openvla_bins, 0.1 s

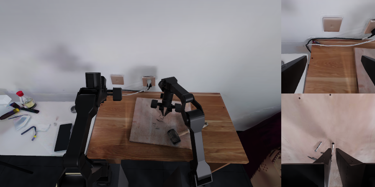R 153 138 922, -7 83 55, 98 16 -11, 7. L -180 -9 732, 2 -17 99, 100 1 -1, 86. Camera 838, 0 -63 -77

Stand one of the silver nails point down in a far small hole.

128 129 129 127 128 127 22 128 128 128 128 128 128 255
